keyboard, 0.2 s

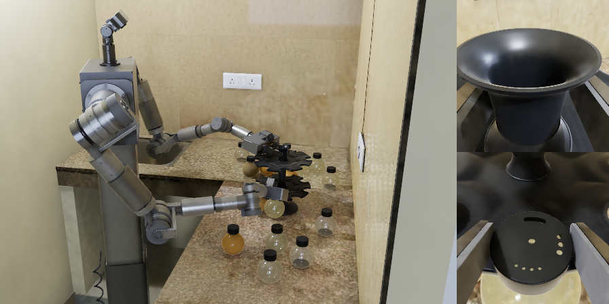R 181 818 1762, 36 44 82, 92 -2 -39, 41. L 220 684 1868, 74 16 -66, -67 1 -74, 38. Camera 933, 0 34 94, 100 0 0

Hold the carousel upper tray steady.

R> a6 w3 e2 x4 L> x3
